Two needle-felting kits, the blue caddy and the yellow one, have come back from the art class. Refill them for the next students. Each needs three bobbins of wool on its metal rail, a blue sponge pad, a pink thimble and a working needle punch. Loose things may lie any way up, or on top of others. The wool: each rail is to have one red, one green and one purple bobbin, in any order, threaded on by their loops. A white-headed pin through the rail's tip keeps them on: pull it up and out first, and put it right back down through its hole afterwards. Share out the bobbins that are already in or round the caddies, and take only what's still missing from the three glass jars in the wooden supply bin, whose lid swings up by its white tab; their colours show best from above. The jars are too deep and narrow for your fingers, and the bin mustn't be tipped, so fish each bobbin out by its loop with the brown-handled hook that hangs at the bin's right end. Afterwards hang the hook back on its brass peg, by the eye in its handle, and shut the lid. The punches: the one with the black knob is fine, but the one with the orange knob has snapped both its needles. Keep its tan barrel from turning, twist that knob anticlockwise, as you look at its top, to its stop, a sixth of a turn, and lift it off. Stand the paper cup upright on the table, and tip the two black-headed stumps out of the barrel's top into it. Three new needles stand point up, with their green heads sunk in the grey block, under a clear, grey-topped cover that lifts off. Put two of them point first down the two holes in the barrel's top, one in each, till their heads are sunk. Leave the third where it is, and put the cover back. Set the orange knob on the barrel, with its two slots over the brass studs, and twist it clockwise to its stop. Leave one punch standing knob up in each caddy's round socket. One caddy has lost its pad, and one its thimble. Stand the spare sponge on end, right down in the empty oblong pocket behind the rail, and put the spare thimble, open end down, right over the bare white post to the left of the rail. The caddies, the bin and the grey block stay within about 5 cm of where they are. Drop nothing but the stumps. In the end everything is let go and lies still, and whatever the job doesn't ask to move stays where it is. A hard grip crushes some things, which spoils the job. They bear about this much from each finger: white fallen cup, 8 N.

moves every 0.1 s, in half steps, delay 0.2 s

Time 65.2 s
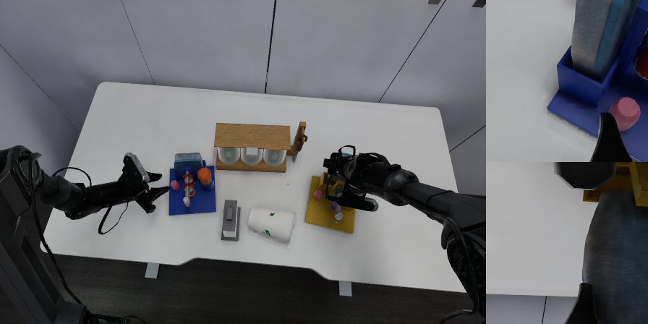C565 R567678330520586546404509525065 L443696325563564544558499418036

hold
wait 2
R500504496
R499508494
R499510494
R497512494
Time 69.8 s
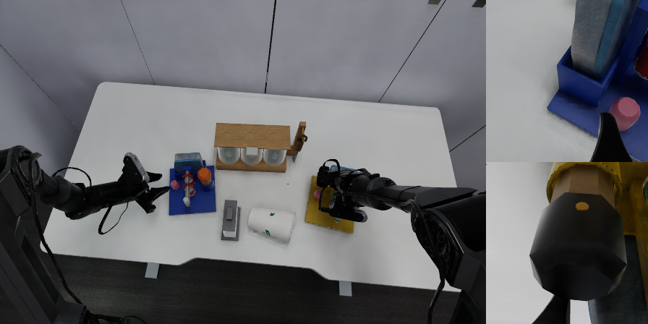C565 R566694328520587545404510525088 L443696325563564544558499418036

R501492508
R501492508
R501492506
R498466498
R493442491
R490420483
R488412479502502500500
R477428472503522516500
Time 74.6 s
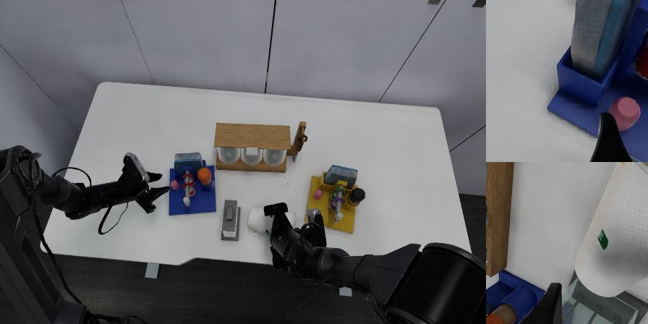C565 R517692292482586547510549414097 L443696325563564544558499418036

R518504494501530508500
R506498497500510502500
hold
hold
hold
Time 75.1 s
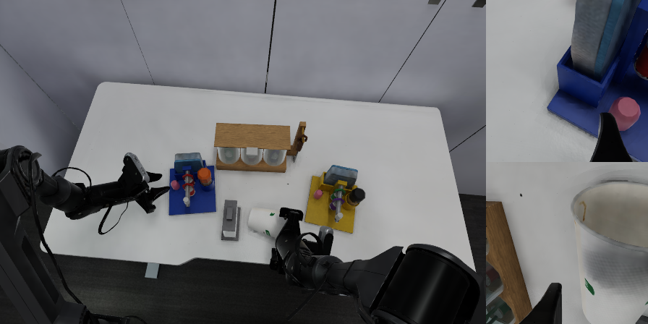C565 R522694291491586550480548415097 L443696325563564544558499418036

R498496500
R498496500
R496496500
R496496500
R496496500
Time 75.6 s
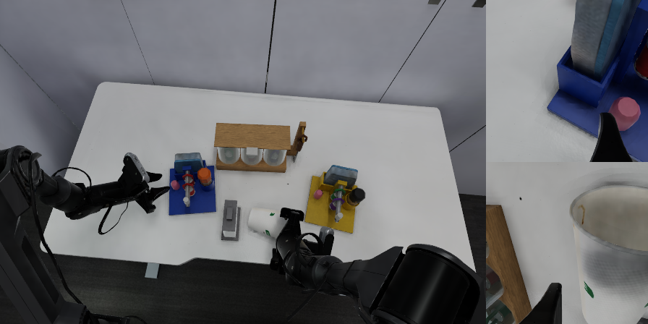C565 R522695291492586550480548415097 L443696325563564544558499418036

R496496500
R496496500
R496496500
R496496502
R496496502
R498496502
R498496502
R498496502
R496496502
R498496502
R498496502
R498498500
R498496502
R496496502
R498496502
R498496502
R495516514
R494532527
R492530527
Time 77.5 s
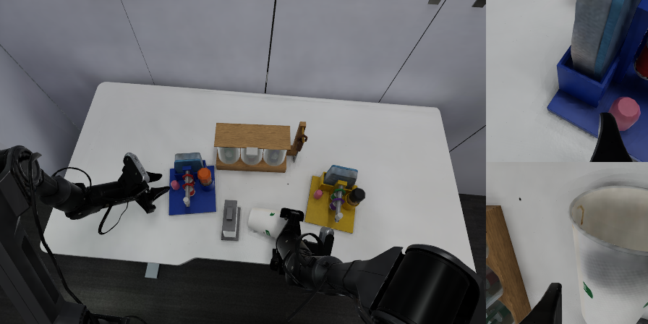C565 R522695291492586550480548414097 L443696325563564544558499418036

R495528531504502504500
R495526531
R495526529
R494522527
R494514523
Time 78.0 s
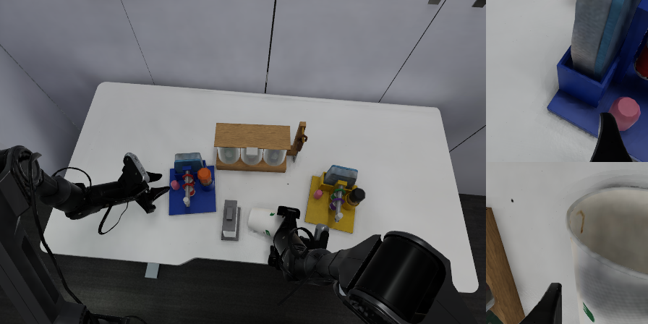C565 R521701294492586550481548414097 L443696325563564544558499418036

R496512520
R496512518
R498514518
R498514520
R498510518
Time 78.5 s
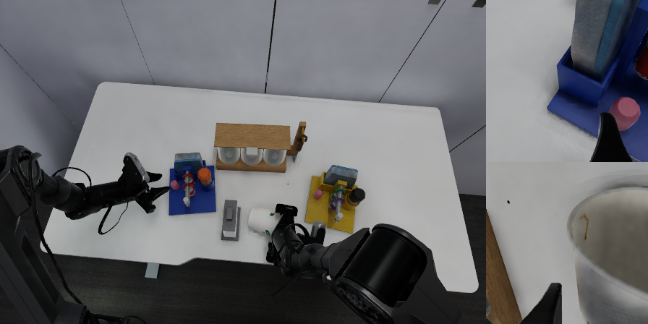C565 R521705296492586550481548415097 L443696325563564544558499418036

R497504514
R497500512
R499498510
R499498510
R499498510
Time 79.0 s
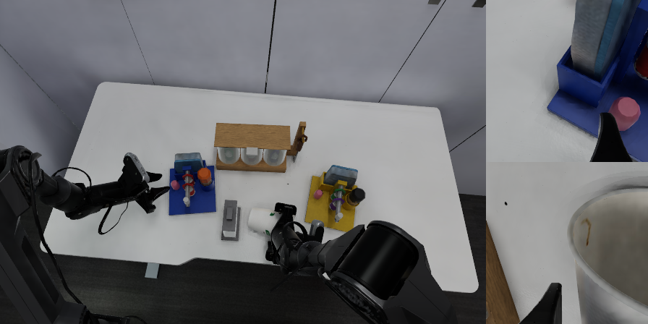C565 R521707298492586550481548415097 L443696325563564544558499418036

R499498510
R499498510
R499498510
R499498510
R499500506
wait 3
R500500502500500500495
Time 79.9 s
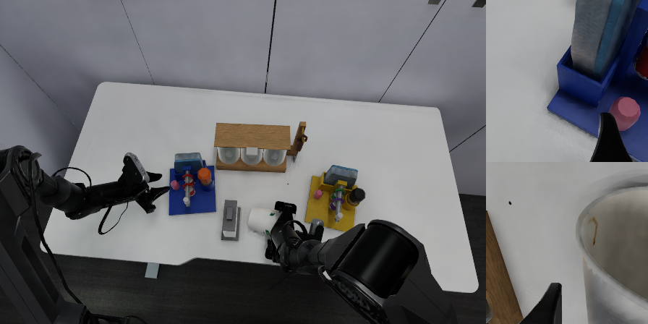C565 R520707299491586551480549415097 L443696325563564544558499418036

R500500502500500500495
R500500502500500500495
R500500500500500500495
R500500500500500500495
R500500500500500500495
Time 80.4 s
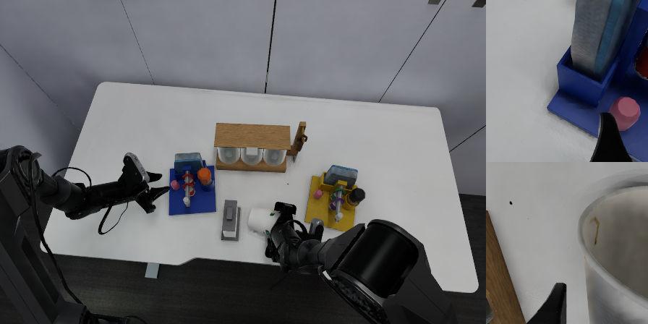C565 R520707299491585551479549415091 L443696325563564544558499418036

R500500500500500500495
R500500500500500500495
R500500500500500500495
R500500500500500500495
R500500500500500500495
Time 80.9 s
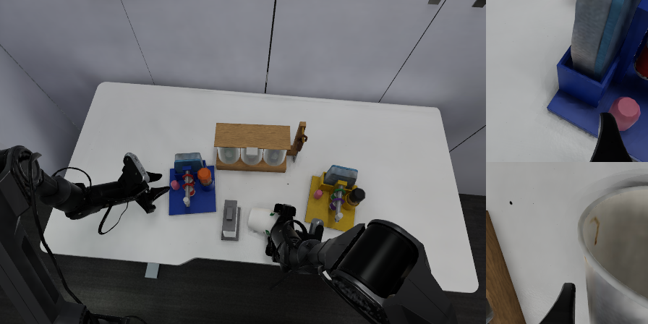C565 R520707299491585551479549415082 L443696325563564544558499418036

R500500500500500500495
R500500500500500500495
R500500500500500500495
R500500500500500500495
R500500500500500500495
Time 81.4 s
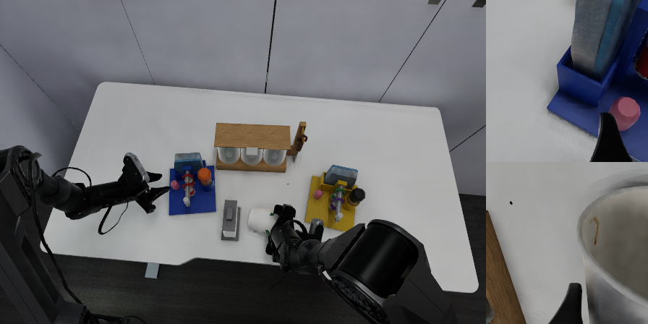C565 R520707299491585551479549415076 L443696325563564544558499418036

R500500500500500500509
hold
hold
hold
R500470498 L462494526501482514500
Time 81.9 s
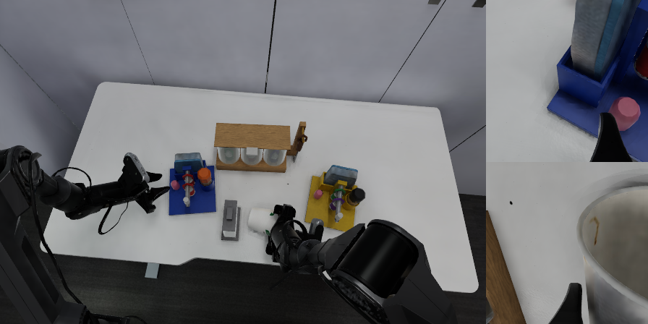C565 R520707299491585551479549415076 L443696325563564544558499418036

R500442498 L424490549501464528500
R488408495507488493500 L389482558499448536500
R479392490513478487500 L373480556497438538500
R465382485520466480500 L367472538491434537500
R455376486526458476500 L363466520489430533500
R453372488532454473500 L369458496482426526500
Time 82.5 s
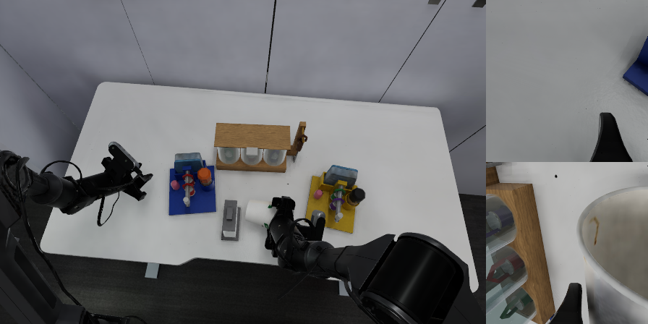C565 R518691301490582557486555418076 L428692333537574557576511437036

R453370492536452473500 L377456477480424520500
R449366497536452473500 L396454455477422508500
R445364497538454474500 L414454437474422500500
R438366498540450472500 L445468443480442496500
R431370494542448472500 L470482457485460493500
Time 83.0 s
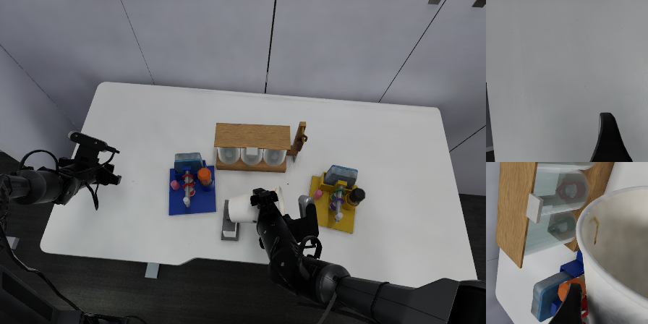C565 R508666300483570569522571433076 L404683331494583555595521479036

R415392494545444470500 L488482453485462487500
R403414491547440468500 L497476442482454482500
R387450490549436467500 L521466424477446468500
R376482487551436465500 L544462414476444456500
R370518486551436465500 L541474438483462465500
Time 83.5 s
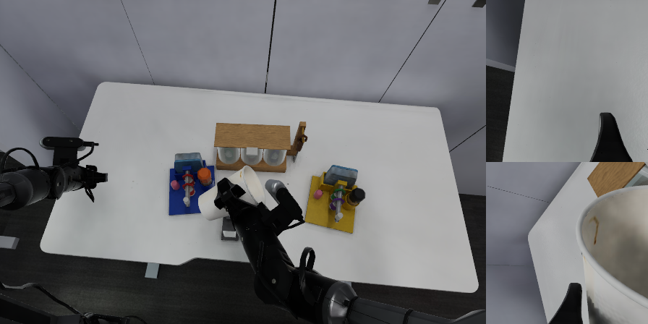C565 R492645300466553578554578470076 L398676321483589542599514510036

R366536484551436467500 L527488467488482479500
R370552486551436469500 L511498487495494492500
R374560485552436471500 L504500496
R380568487552436471500
R386574488550438473500
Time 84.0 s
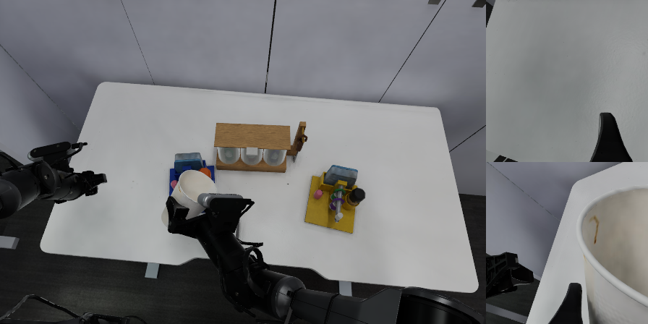C565 R467653299443539572574563525076 L403672312491595531596500529036

R395578493550440473500
R401582495550440473500
R403584495552440473500
R405586493552440471500
R413588492546446474500
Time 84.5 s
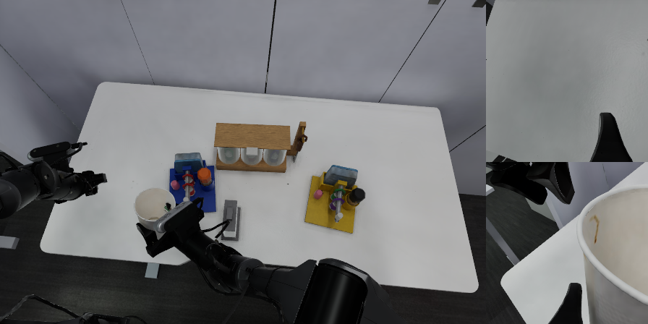C565 R445673297422533553562533571076 L403672312491595531596499529036

R425590491540452474500
R453576494526470482500
R476564498515484489500
R492534501508494495500
R496510504
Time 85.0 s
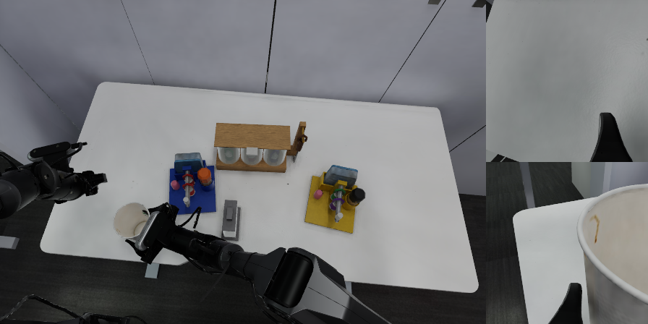C565 R430692295412535533537505593076 L404672312491595531596499530036

R496494504
R494486505
R494488505
R496488504
R496490504
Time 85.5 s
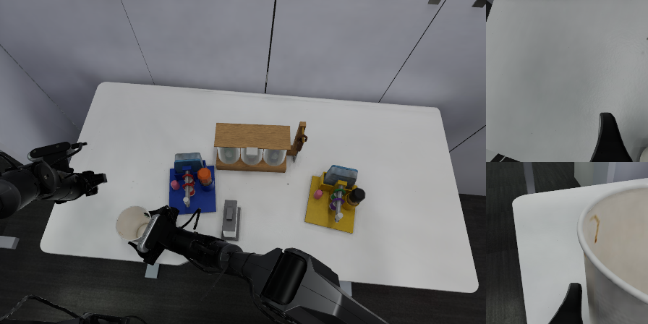C565 R430696295412536532535503594076 L404672312491595531596499529036

R496490502
R496490504
R496490504
R496490502
R496490502
R498492502
R498490502
R496490502
R498492502
R498492502
R498490502
R498490502
R498492502
R498490502
R498490502
R498490502
R498492504
R498490502
R498492502
R498492502
R498498502
R498502502
R498508502
R496510502
R496504504
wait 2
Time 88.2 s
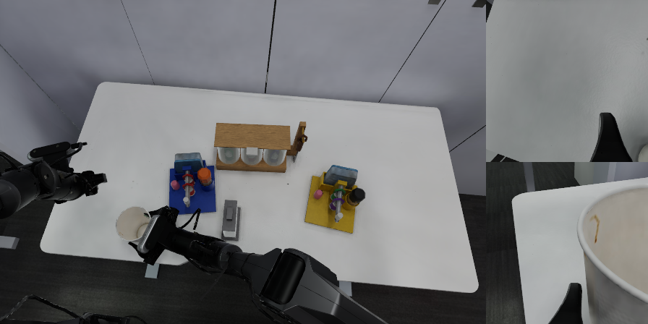C565 R429697295412535532535502594076 L404672312491595531596499529036

hold
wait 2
R500502502500500500524
R500502500500500500524
R500500500500500500513
R498494500
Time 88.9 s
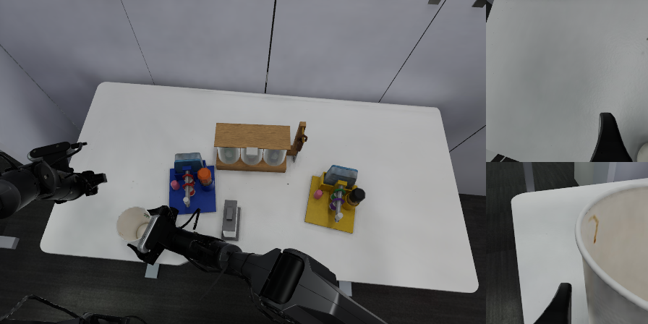C565 R429698295412535532535502594093 L404672312491595531596499529036

R498492500
R498492500
R498492500
R498492500
R498492500
R498494500
R498494500
R516476495
R535460487
R549446482
R551440481
R550432497500504500500
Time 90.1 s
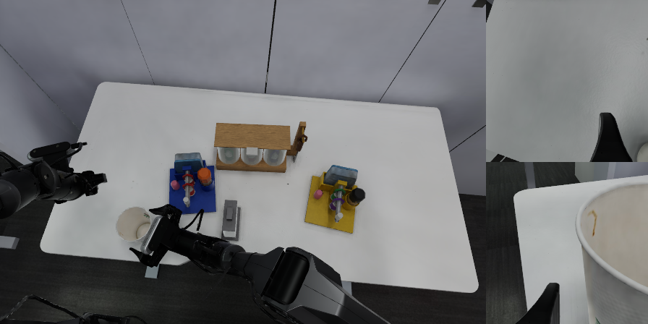C565 R433696294412536532534502594099 L404672312491595531596499529036

R549426514499508494500
R546416546497516486495
R545412570496520476495
R549434578493524470495
R553456576489524471495
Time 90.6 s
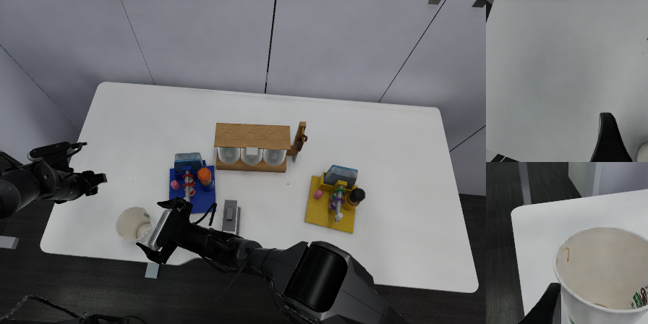C565 R442679296415539535538500592097 L404672312491595531596499529036

R546472564490520475495
R548484564490520473495
R548488568488522473495
R543492558490520477495
R553494553484518475495
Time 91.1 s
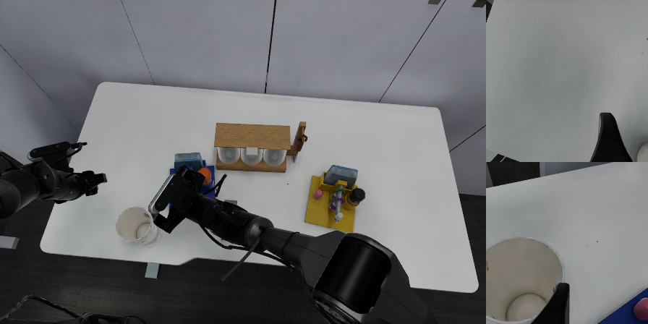C565 R451671311430556544550495586088 L404672312491595531596499529036

R565498548477516472495
R549498532480512480495
R553512527476510480495
R553524525476510480495
R546528520478508480495
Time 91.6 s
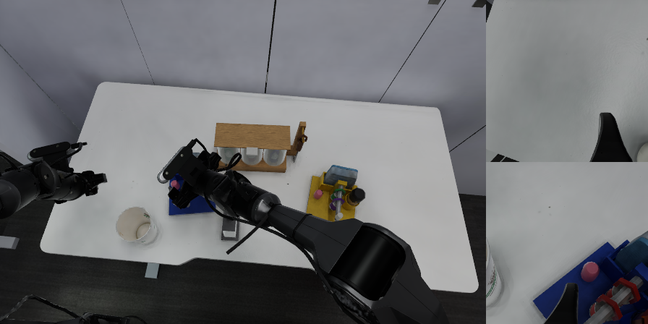C565 R462670322446571545559494580079 L404672312491595531596499529036

R541540512480508484495
R535546505483506487495
R528544501483504489495
R522538500485502491495
R518530500487502493495
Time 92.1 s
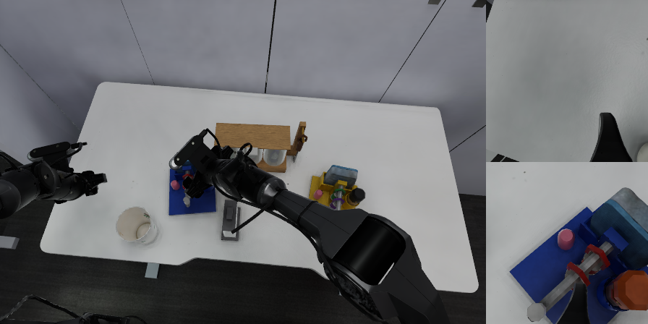C565 R470675326456581539563497578070 L404672312491595531596499529036

R516526499489502495495
R512524497491502495495
R512522497491502495495
R512522497491502495495
R512522499491502495500
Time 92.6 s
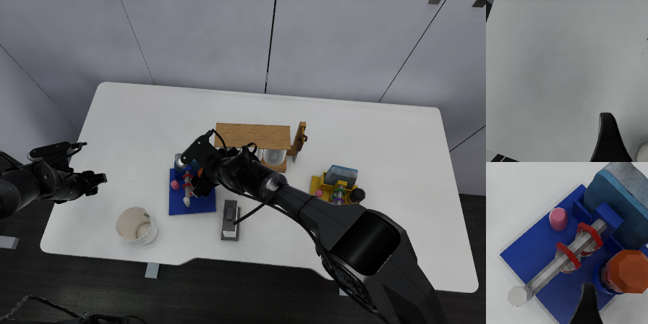C565 R474679327460585535563499577061 L404672312491595531596499529036

R510518499494502497500
R506514495494502499500
R501510494
R501508494
R501508494
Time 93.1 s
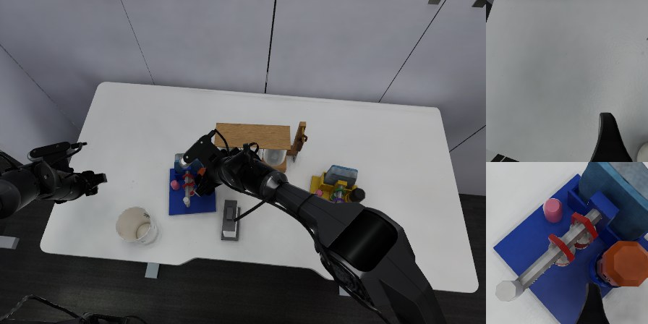C565 R475681327461586533564499577058 L404672312491595531596499529036

R501508494
R502508496
R502508496
R501508494
R501510494
R501510494
R501508494
R501508494
R501510494
R501510494
R501510494
R501508494
R501510494
R501508494
R501508494
R501508494
R501510494
R501508494
R502508496
R502508496
R502508496
R502506496
R502506496
R490522503
R483536510
R485536509
R487536507498504498500
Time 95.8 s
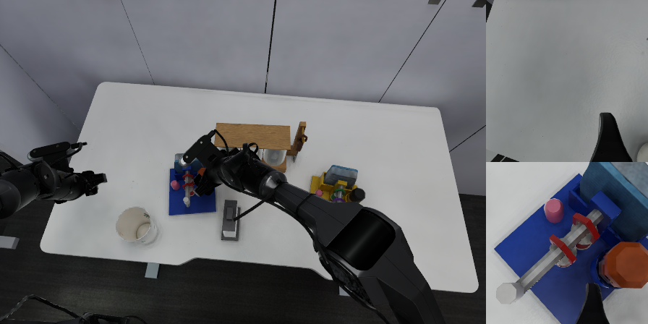C565 R475682328461586533564500577058 L404672312491595531596499529036

R487530507
R487526507
R488522505
R490518501
R492518499
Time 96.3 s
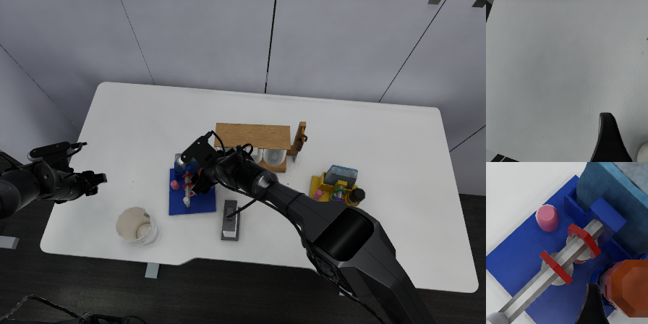C565 R472689331462586533566500575058 L404672312491595531596499529036

R492518499
R490520499
R492518499
R494512497
R495506494
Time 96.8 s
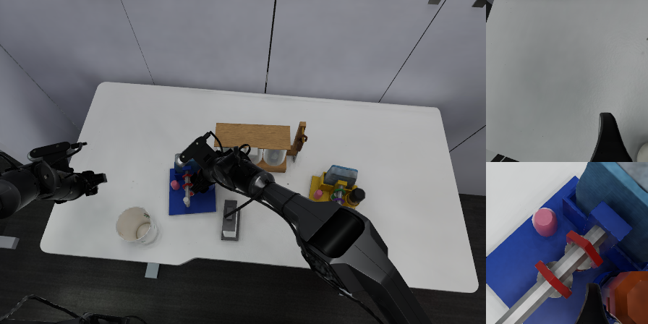C565 R471692332462586533566500575058 L404672312491595531596499529036

R495504494
R497504494
R497504492
R497504492
R497504492
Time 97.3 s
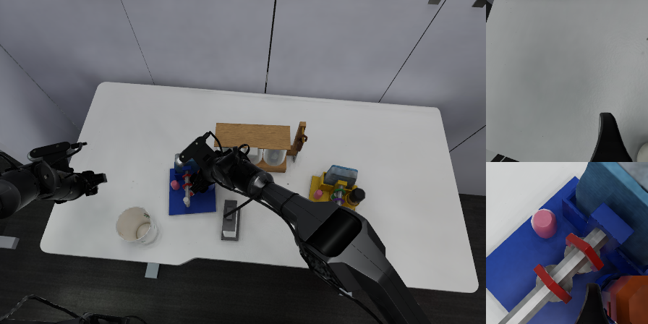C565 R471692332462586533566500575058 L404672312491595531596499529036

R497506492
R497504492
R497504492
R497506492
R497506492
R497506492
R497506492
R497504492
R497504492
R497504494
R497504494
R500504496
R498502496
R498502496
R498502496
R498502496
R498502496
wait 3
R500500498500500500460
R498500498500500500460
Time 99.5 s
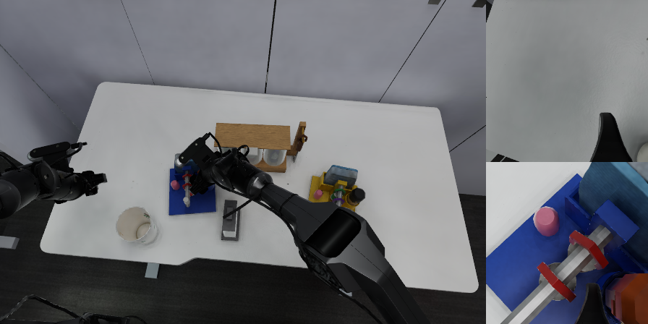C565 R471693332462587533566500575058 L404672312491595531596499529036

R500500498500500500460
R500500500500500500467
R500502498500500500467
R500502498500500500467
hold
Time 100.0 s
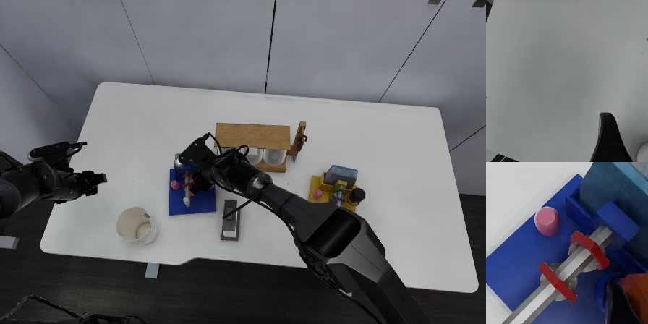C565 R471693331462587533566500575035 L404672312491595531596499529036

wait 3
R500490500 L507484532515518513500
R500480500 L514466565530536525500
R502454500 L534448589545550532505
R502428500 L553440596549558532505
R514400499501506506490 L549454570538546523506
R524386498503510512490 L536470543526532516500
R543380492504516520490 L549470536525532510500
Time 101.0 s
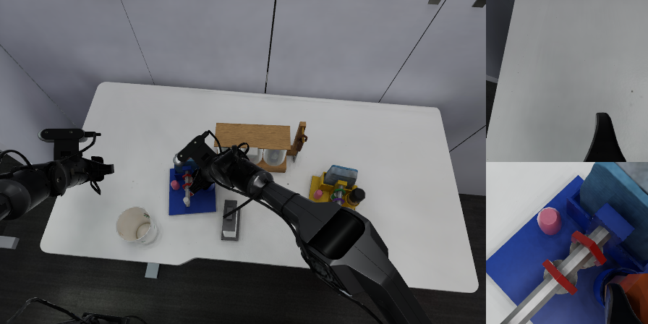C565 R471688331463587532566500575035 L408664325488584553599510506041

R557378491506522526490 L570462542529540509500
R568376494507526532490 L598448545537552507500
R570374496507530534490 L617442546541558504500
R570372496509530535490 L631442530540560500500
R570372494509530535490 L638442520538560497500
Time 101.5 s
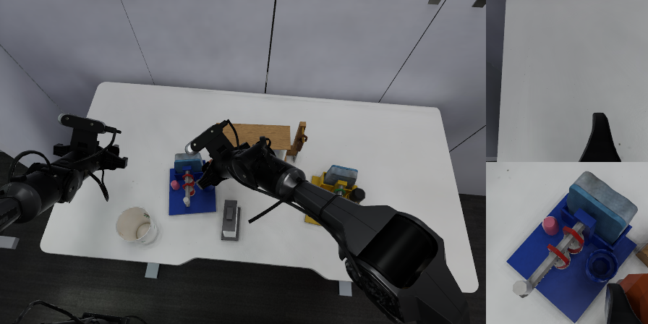C565 R481666326458583537573507568035 L419657334498570571597520483043

R572374494509528533490 L641444503534560495506
R572374492507528534490 L642448491532562493506
R574376491507528534490 L642452473527562490505
R573376489509528531490 L641454461525562488500
R550412497508520521490 L638456445521562486500
